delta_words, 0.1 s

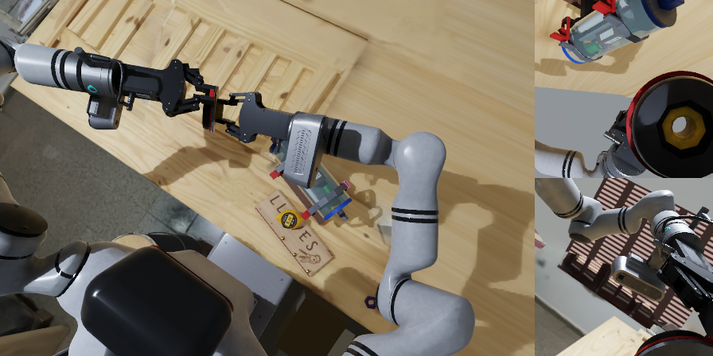R -123 454 218, -92 20 35, 21 -52 83, 30. L -137 393 220, 96 25 -11, 12 -2 99, 13. Camera 763, -10 97 20, 99 10 0

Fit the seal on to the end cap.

R left 1 up 1 near 1 tipaway 0 close 30 L left 1 up 1 tipaway 0 close 13
